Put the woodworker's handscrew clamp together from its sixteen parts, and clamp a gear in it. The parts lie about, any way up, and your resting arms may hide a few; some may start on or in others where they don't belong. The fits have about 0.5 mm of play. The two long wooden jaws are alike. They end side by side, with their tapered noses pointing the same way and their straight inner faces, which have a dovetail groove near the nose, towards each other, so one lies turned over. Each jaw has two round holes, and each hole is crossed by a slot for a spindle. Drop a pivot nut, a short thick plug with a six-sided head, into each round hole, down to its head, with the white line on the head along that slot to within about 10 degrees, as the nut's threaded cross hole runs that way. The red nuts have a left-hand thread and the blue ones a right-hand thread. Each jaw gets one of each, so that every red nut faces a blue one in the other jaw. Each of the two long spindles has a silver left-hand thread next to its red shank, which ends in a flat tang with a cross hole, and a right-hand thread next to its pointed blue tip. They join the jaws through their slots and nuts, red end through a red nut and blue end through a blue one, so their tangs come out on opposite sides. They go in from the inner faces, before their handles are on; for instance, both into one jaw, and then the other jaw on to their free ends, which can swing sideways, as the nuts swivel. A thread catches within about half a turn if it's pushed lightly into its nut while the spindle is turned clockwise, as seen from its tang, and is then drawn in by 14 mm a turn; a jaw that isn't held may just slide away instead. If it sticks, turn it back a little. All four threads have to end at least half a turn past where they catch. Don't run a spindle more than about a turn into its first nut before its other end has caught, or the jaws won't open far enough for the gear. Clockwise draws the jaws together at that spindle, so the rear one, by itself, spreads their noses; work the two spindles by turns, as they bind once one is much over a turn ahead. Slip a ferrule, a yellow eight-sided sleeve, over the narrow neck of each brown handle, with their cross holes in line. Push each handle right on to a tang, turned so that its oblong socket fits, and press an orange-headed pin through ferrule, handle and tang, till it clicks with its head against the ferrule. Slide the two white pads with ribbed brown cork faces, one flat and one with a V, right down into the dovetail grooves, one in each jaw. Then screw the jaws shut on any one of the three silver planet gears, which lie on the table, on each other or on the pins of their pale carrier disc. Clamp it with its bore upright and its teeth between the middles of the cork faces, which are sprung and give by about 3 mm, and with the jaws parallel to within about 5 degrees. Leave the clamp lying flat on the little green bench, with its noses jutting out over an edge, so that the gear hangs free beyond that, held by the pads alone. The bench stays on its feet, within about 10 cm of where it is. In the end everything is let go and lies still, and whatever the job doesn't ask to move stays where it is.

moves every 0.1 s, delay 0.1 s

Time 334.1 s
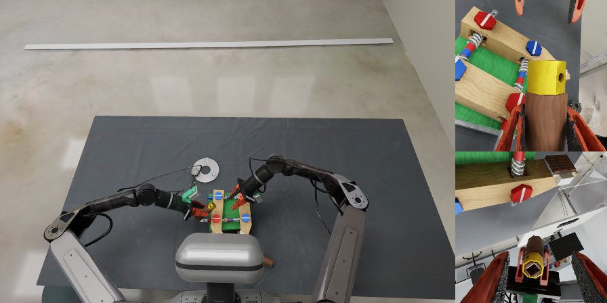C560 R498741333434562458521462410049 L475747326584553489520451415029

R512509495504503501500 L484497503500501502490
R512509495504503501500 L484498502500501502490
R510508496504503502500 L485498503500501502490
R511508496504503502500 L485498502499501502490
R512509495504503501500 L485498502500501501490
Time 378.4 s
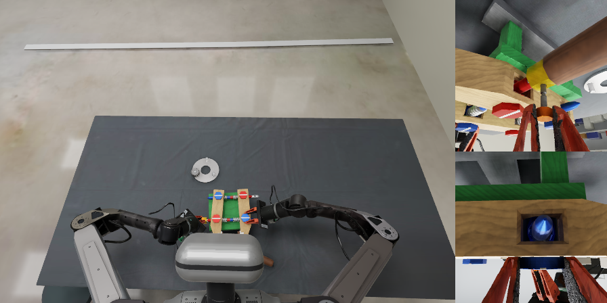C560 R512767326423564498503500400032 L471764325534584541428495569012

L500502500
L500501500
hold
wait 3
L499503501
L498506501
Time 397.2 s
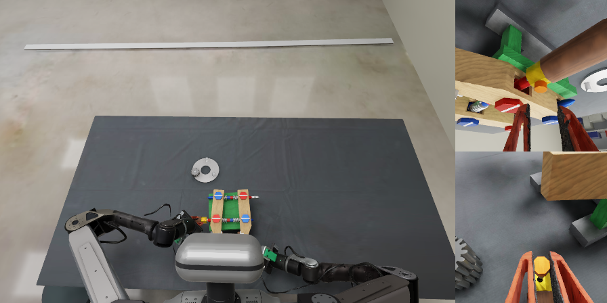C560 R521783293420550534540501592012 L468761323535584541428495569021

hold
hold
hold
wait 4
R504497503499501500490
R508494507498502499490
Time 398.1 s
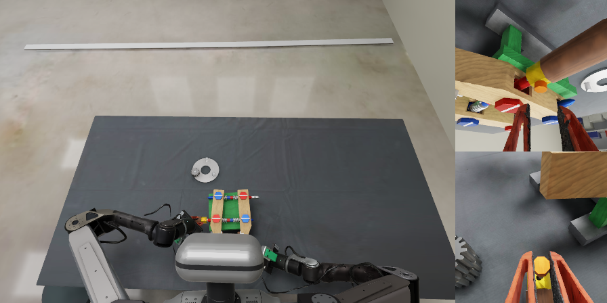C560 R522783293421550534540501592012 L468761323535584541428495569021

R511492510498503498490
R512491511498503497490
R509494508
R509494508499502499490
R510495509498502498490
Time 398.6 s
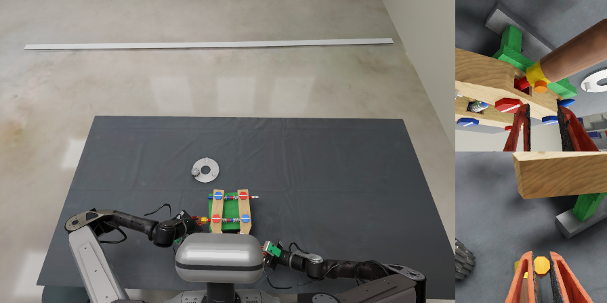C560 R526780297424554535544504590012 L468761323535584541428495569021

R511494511497502498490
R512493512498503498490
R509494509
R506496506495505496490
R504498505490508493490
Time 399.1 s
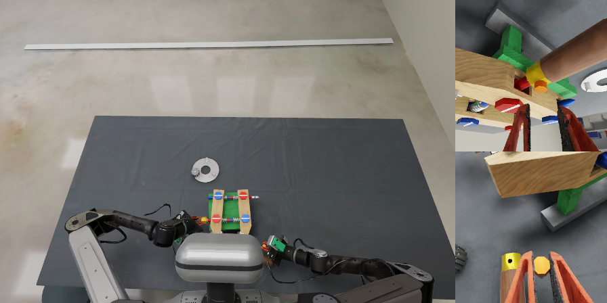C560 R531778300428559535548507587012 L468761323535584541428495569021

R502496506489509492490
R500494507489509493490
R499494507489509493490
R500494508489509493490
R500495509489508493490
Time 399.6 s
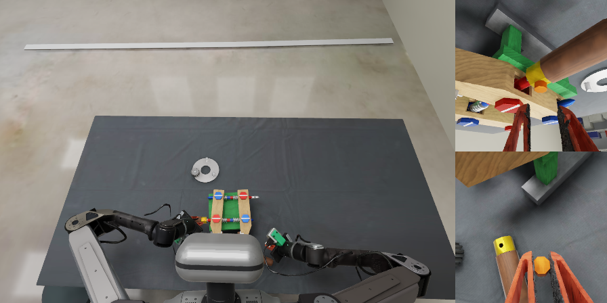C560 R536779301445578531566517573012 L468761323535584541428495569021

R501496510489508493490
R500496510489509493490
R500496511490509492490
R500497511490509492490
R499497510489509493490
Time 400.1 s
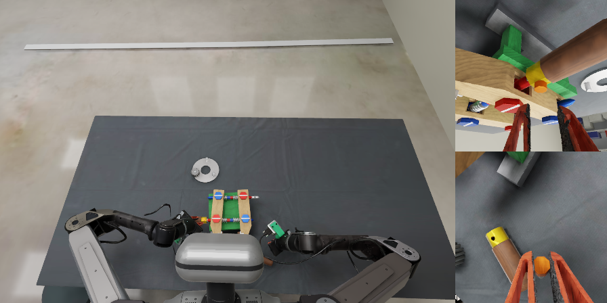C560 R539778303462591519580522555012 L468761323535584541428495569021

R500497510489509493490
R500498510489509492490
R500499509489509492490
R499499509488509492490
R500499508488510492490
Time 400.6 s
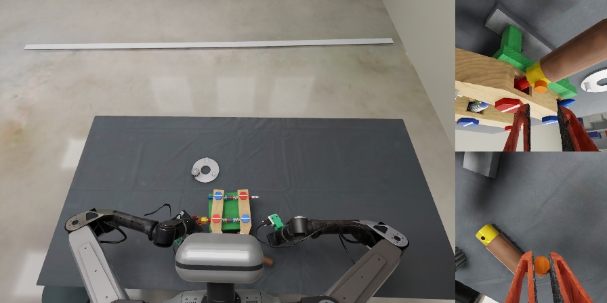C560 R542779305478598502592520534012 L468761323535584541428495569021

R500499509489510492490
R500500507488509492490
R500501507488509491490
R502505508490508493490
R503507509492506495490
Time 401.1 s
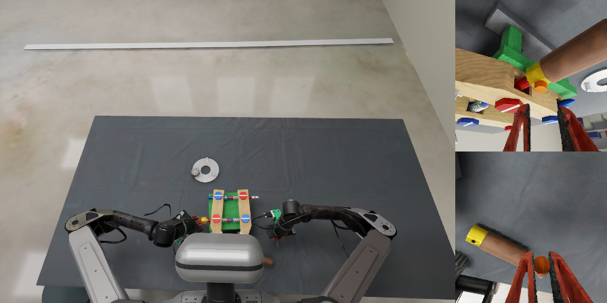C560 R545779307491598482598511513012 L468761323535584541428495569021

R506510508494505496490
R505512507496503497490
R505513505496503498490
R504513504496503498490
R505513505496503498490
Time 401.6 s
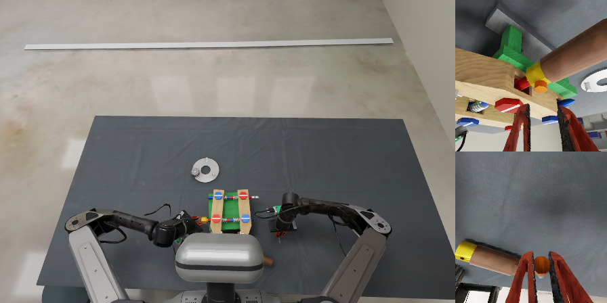C560 R548783311495597474600506505012 L468761323535584541428495569021

R505513505496502498490
R503510503497501498490
R501510502497501498490
R501511502497502499490
R502511503497502499490
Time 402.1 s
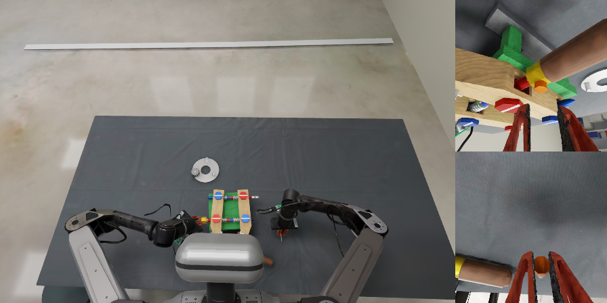C560 R551788313498595470600503501012 L468761323535584541428495569021

R502510502498502499490
R501510502498501499490
R500509502498501499490
R500509502498501499490
R500506502
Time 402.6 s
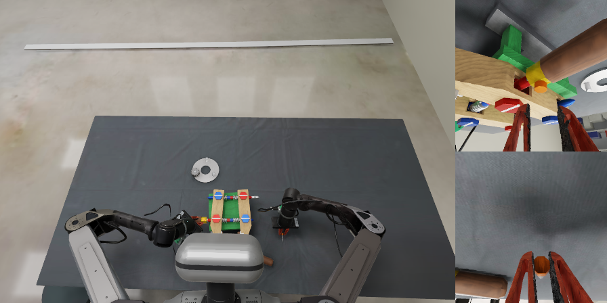C560 R553792315498594467600501498012 L468761323535584541428495569021

R499506501
R498506500
R497507500
R497507501
R497507501
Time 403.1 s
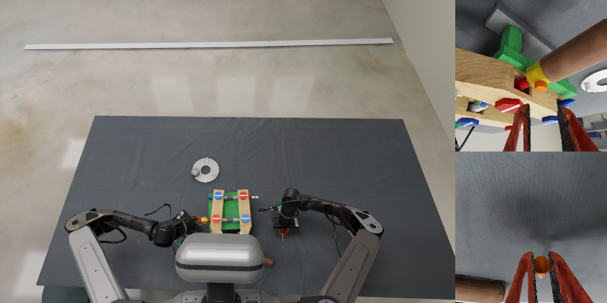C560 R554794315499594465600501498012 L468761323535584541428495569021

R497506501
R497506501
R497505501
R497505501
R497505502
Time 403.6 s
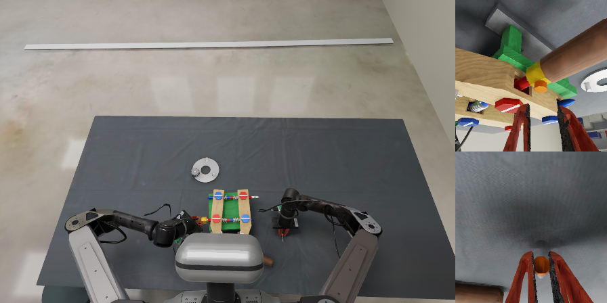C560 R554796315499594465600500498012 L468761323535584541428495569021

R497505501
R496504501
R496504501
R496505501
R497505501
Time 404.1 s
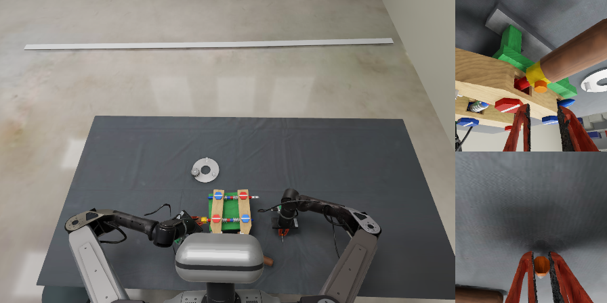C560 R554797315499594465600500498012 L468761323535584541428495569021

R497505501
R497505501
R497505501
R497504501
R496503501
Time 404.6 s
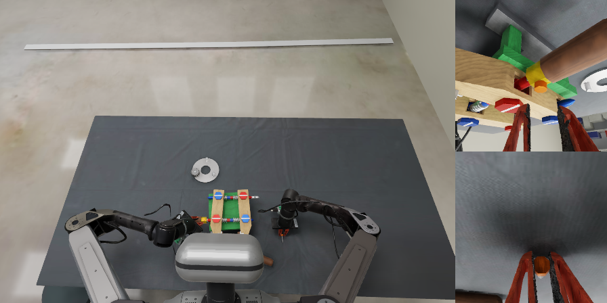C560 R554799315499594465600500498012 L468761323535584541428495569021

R496502501
R496502501
R498502501
R499501500
hold
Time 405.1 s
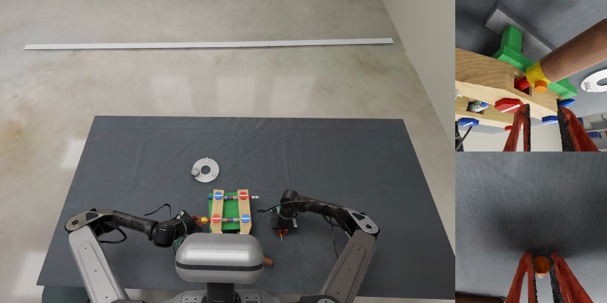C560 R554799315499594465600500498012 L468761323535584541428495569021

hold
R499500500500500500514
R500500500500500500514
R499500500500500500511
hold
hold
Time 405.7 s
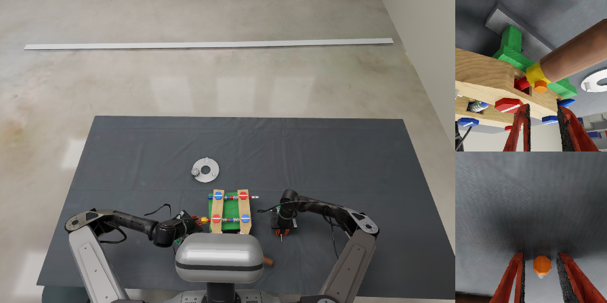C560 R553799315499594465600501499025 L468761323535584541428495569021

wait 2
R501494501
R501488503
R502485504
R502483506
R503487504
R502487500501500500530
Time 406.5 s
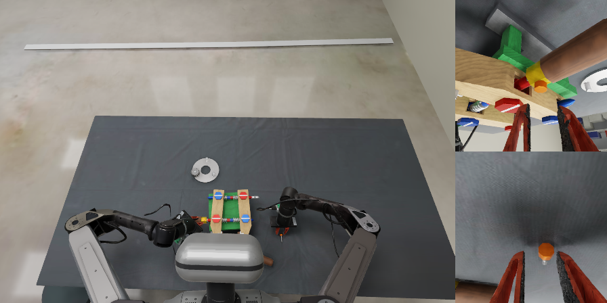C560 R552795316498594465600501499025 L468761323535584541428495569021

R501487495501499500530
R500485494502498500517
R500485494502497501500
R500485495502497501500
R500485495502498500500
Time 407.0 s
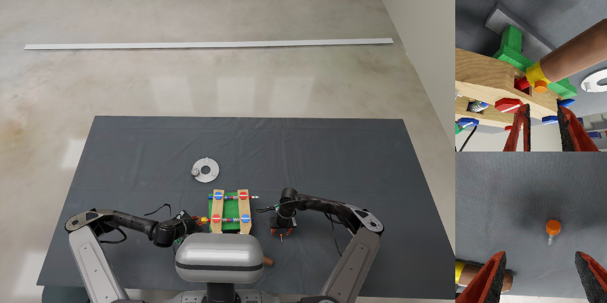C560 R550789314498595468600503503055 L468761323535584541428495569021

R499487493502498501500
R497489491503497501500
R497491490503497501500
R497492491503497501500
R499495492505493503500
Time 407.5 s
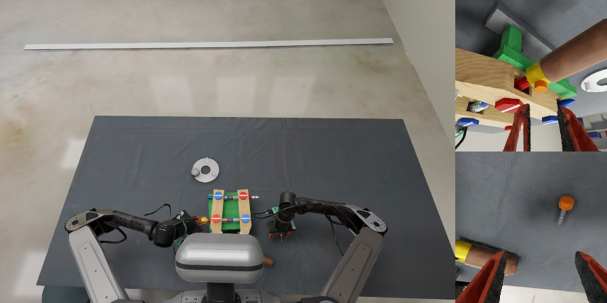C560 R548784309498596471599505509055 L468761323535584541428495569021

R499496493508489505500
R499497493509488506500
R500498493510487506500
R500498492509487506500
R500499491509487506500
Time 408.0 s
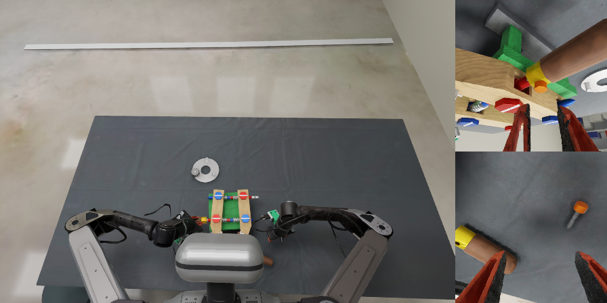C560 R545782307493599486594511531055 L468761323535584541428495569021

R500499492509488506500
R500500490509488506500
R500500491509487506500
R500500490509487506500
R501501490509488506500
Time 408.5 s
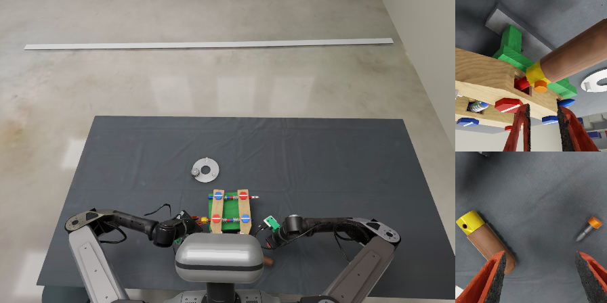C560 R543782304483599502582513556055 L468761323535584541428495569021

R501502490508488506500
R501502490508488506500
R501502490508488506500
R502502489508488506500
R502503490509488505500
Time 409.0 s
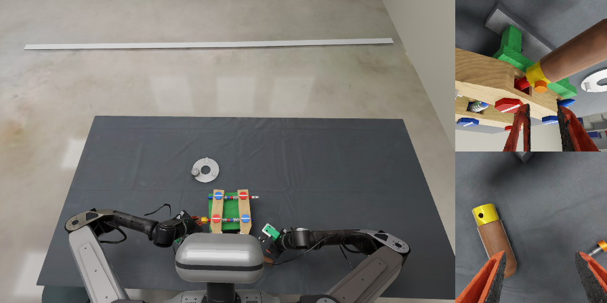C560 R540782301469594513563510577055 L468761323535584541428495569021

R502504489508489505500
R501504488506490505500
R501505487503494502500
R500506488502498501500
R498505489501498501500
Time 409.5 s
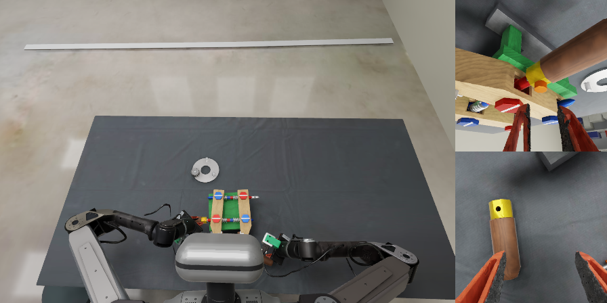C560 R538783297459589519548503587055 L468761323535584541428495569021

R498505489500498500500
R498504491501498500500
R497504491
R497504492500498501500
R497503493
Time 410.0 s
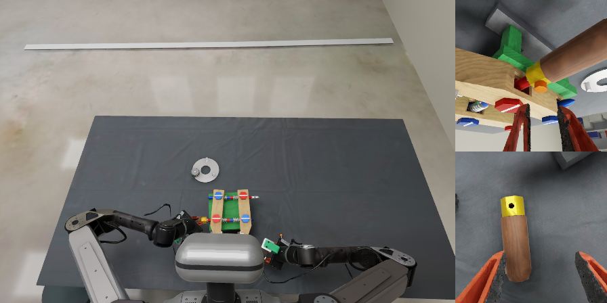C560 R537785294458588520546502589055 L468761323535584541428495569021

R499502495
R499502496500499500500
R499502496
R498502495501499500500
R498502495
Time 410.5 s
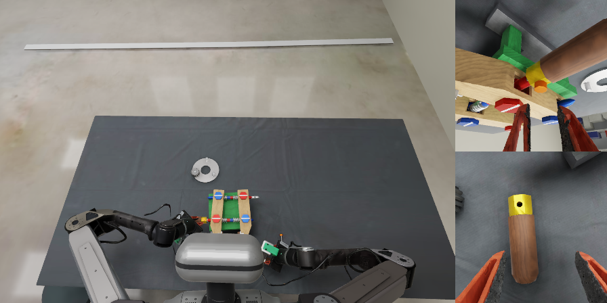C560 R536786292457588520544501590055 L468761323535584541428495569021

R498502494500499501500
R499502496
R500502497
R500502497500499500500
R500502497
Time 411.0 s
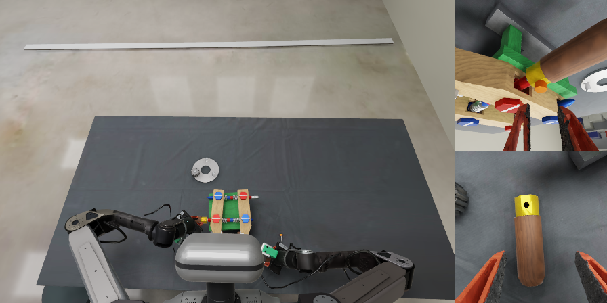C560 R535787290456587520543501590055 L468761323535584541428495569021

R499501497
R499501498501499500500
R498501497
R499501496
R498501496
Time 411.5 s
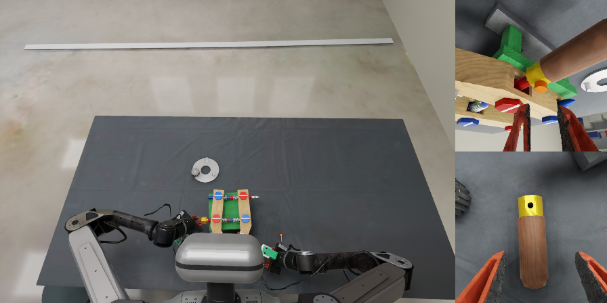C560 R534787289455587521542500591055 L468761323535584541428495569021

R499502497
R499502497500499500500
R500501497
hold
hold
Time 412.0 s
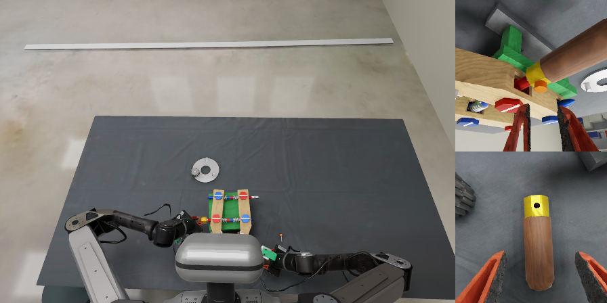C560 R534788288455587520541500591055 L468761323535584541428495569021

hold
hold
R498504501500499500490 L503499505499500500528
R496508502500498500490 L505498510497501500528
R495510503500498500494 L507497515496502500516
R494510503 L507497516495502501500
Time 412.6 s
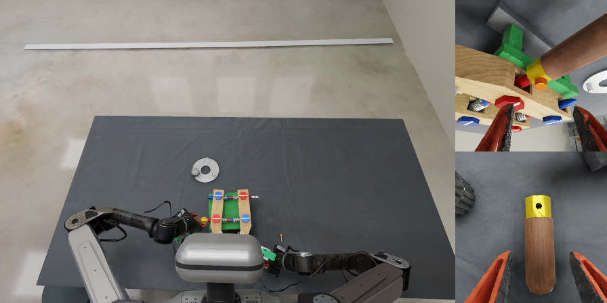C560 R533789289454587520539500592046 L469760324535586538429497571048

R494509502500499500500 L507498513496502501500
R494509501 L507498513496502500500
R495508501 L507498513495502500500
R495508502 L506497516496502501500
R495508502 L507497515495502501500
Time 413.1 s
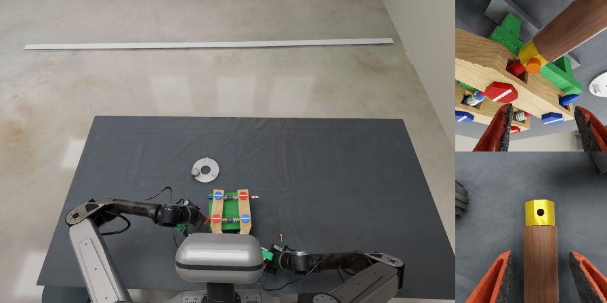C560 R531793289454587519538500592045 L472759330535589529432502573049

R495509502 L507498515495502500500
R495509501 L508497516495502500500
R496507501 L506498512496502500500
R497505501 L506497512497502500500
R497504501 L506498512495502500500
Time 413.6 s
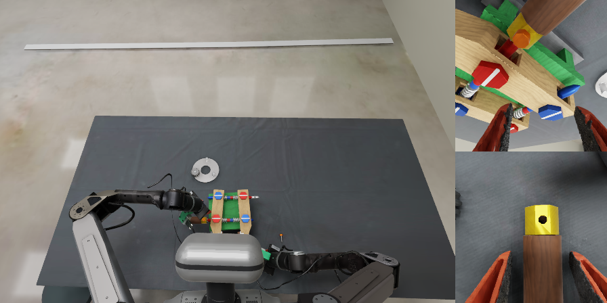C560 R529797290454587519538500592045 L474758336535591520435508576049

R498504501 L507497516495502500500
R498504501 L508497516495502500500
R498504501 L508497515495502500500
R498504501 L508497515495502500500
R498504501 L507497512497501500500
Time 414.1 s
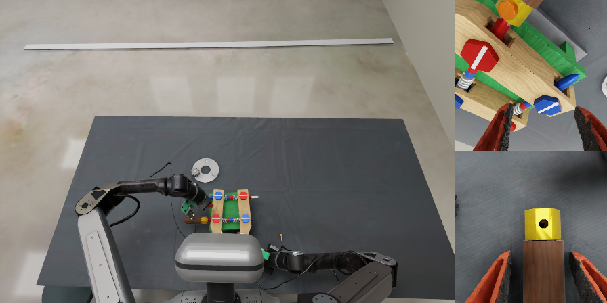C560 R528798290454587519538500592045 L477757343535593510439514578049

R499503501 L507497512497501500500
L507497512495502500500
L507497515495502501500
L506498514495502501500
R500501501500500500460 L504499508489479500500
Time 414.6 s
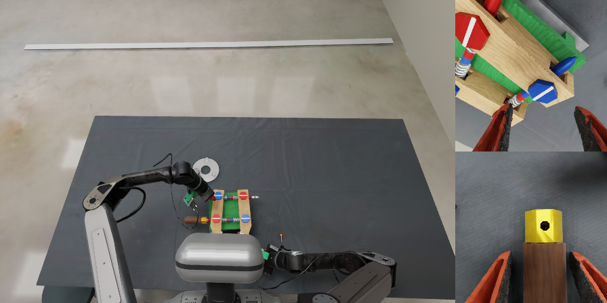C560 R528799291454587519538500592045 L480756348534594502441520578049

R500500500500500500460 L502500503483456500500
R500500500500500500470 L501500500482450500500
R500500500500500500472 L501500500482450500500
R500500500500500500472 L501500500482451500500
R500500500500500500472 L501499501482451500500
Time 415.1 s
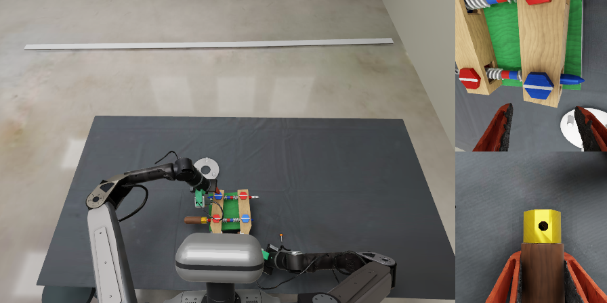C560 R528799291454587519538500592029 L480756350534594500406534501049

L501499500482451500500
L500499500483451500500
R501494501 L500500500486461500500
R502488501 L501500500489471500500
R504484501 L501500500490473500500
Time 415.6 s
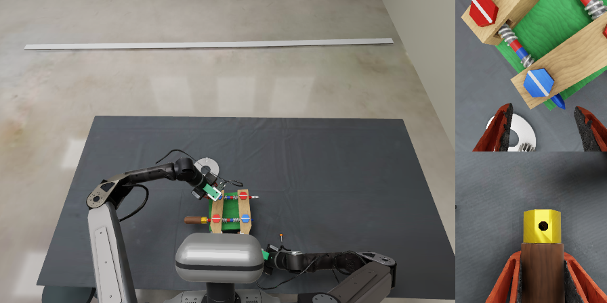C560 R528798290454587519538500593029 L480756350534594500441522422049

R505485504 L501500500492477500500
R509487507 L501500500493481500500
R511488509501499499490 L501499501494483500500
R512488511 L501499501494483500500
R512488511 L501500500494483500500
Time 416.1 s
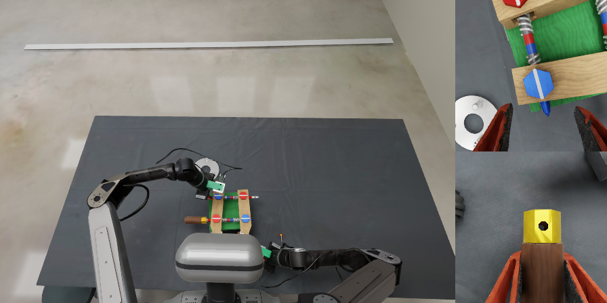C560 R530793292454587518537501593029 L481756350534594500476509403049

R512487510502499500490 L501500500494482500500
R511489509 L501500500494484500500
R512490510 L501500500497493500500
R512491511501499500490
R514492513
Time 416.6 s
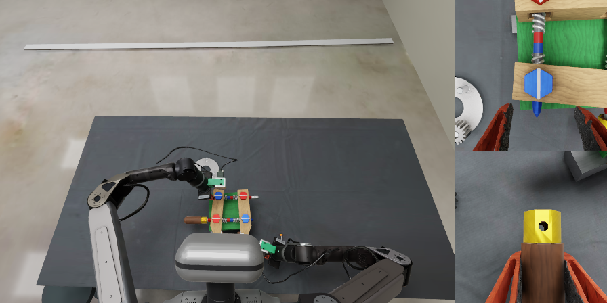C560 R534788295453586517534500594029 L481756350534594500499501400049

R515493514502500499490
R516493513
R515492512501500499490
R515492513
R511494511
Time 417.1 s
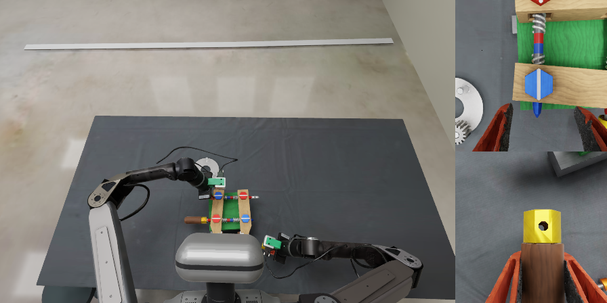C560 R539785299453586517532499595029 L481756350534594500499501400049

R511494511502500499490
R510494511
R512493514502500500490
R513492514
R513492514501500499490
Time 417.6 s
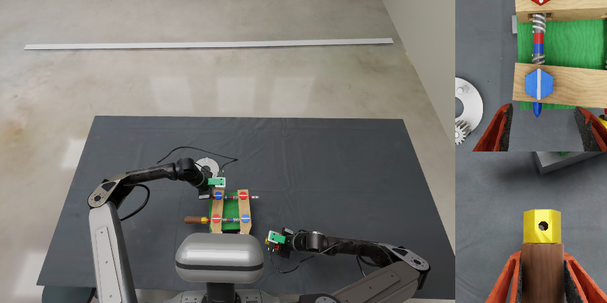C560 R543783304452586518530497595029 L481756350534594500499500400049

R513492514
R512491514502500500490
R511492515502499500490
R510493516502498499490
R508493517503498500490
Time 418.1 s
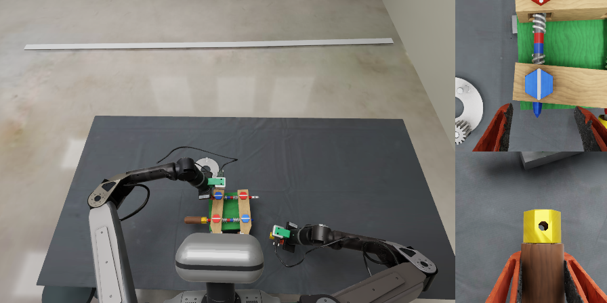C560 R548780309453586517527496596029 L481756350534594500499501400049

R507493517503497500490
R508494516503497500490
R508493517503498500490
R508493516502498499490
R506494516503498499490
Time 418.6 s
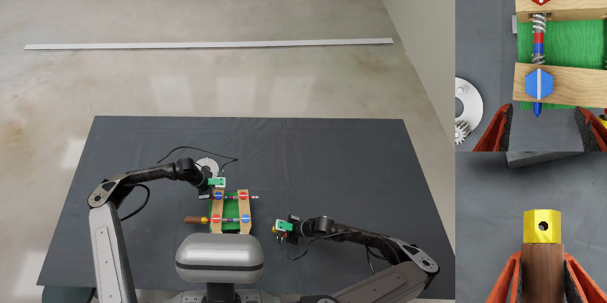C560 R550778316452586517520492598029 L481756350534594500499501400049

R504495517503497500490
R502495517502497500490
R500495518502497500490
R498494517503496500490
R499495517503496500490
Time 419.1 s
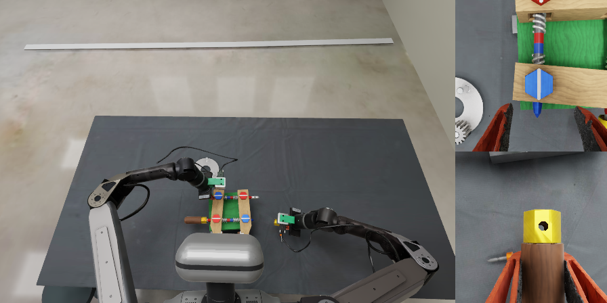C560 R553777323452586517514488598029 L481756350534594500499501400049

R499495516503496500490
R497495516502497500490
R495495516
R494496517502498501490
R494496516502497500490
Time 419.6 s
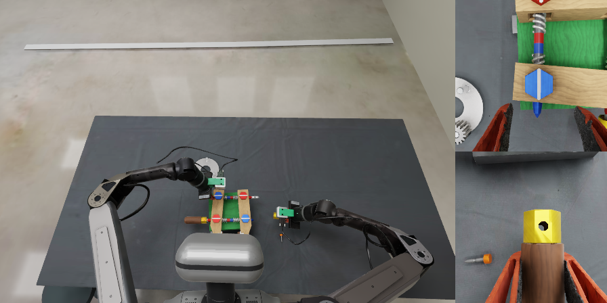C560 R552776330451585518509485598029 L481756350534594500499501400049

R493496516501498500490
R493496516502497500490
R494497514502497500490
R493497513
R491497512
